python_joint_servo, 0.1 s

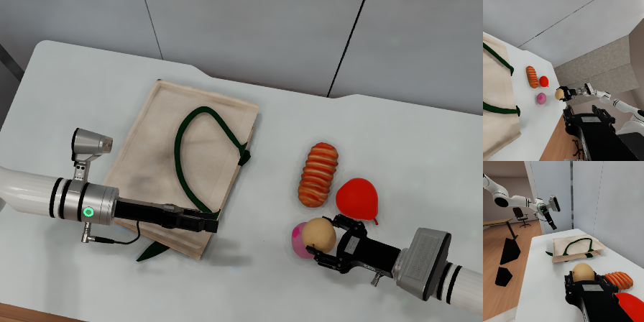R joints 33 77 24 71 -5 34 -124, 345 -63 146, 27 83 -49, 94 -34 -7, 56. L joints -20 -94 83 49 -116 -99 34, 312 125 258, 6 -98 -21, -33 -21 92, 63. Camera 178 48 932, 33 6 -94, 18 -98 0
right.servo_j([0.583, 1.344, 0.424, 1.247, -0.080, 0.602, -2.170])
right.gripper.move(0.056)
left.servo_j([-0.345, -1.646, 1.447, 0.852, -2.025, -1.723, 0.602])
left.gripper.move(0.063)

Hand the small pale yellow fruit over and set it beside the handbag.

right.servo_j([0.607, 1.323, 0.465, 1.378, -0.122, 0.555, -2.248])
right.gripper.move(0.016)
